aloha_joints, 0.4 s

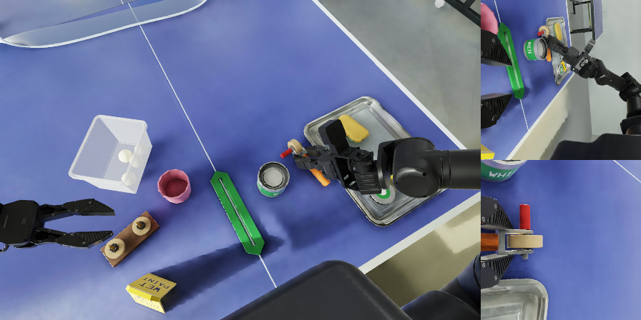R joints -70 -96 110 -134 -87 8 -32, 387 -333 25, 64 9 -77, 16 -99 1, 33. L joints -50 62 -54 -82 53 -8 -94, 378 195 204, -35 -88 -31, -93 37 0, 37. Camera 145 5 756, 39 -20 -90, -45 -89 0
[-0.872, 1.074, -0.945, -1.427, 0.928, -0.142, -1.645, 0.34, -1.230, -1.675, 1.917, -2.338, -1.522, 0.144, -0.556, 0.31]

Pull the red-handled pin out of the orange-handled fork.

[-0.840, 1.015, -0.984, -1.605, 0.907, -0.082, -1.466, 0.33, -1.364, -1.753, 1.718, -2.377, -1.848, 0.422, -0.356, 0.00]
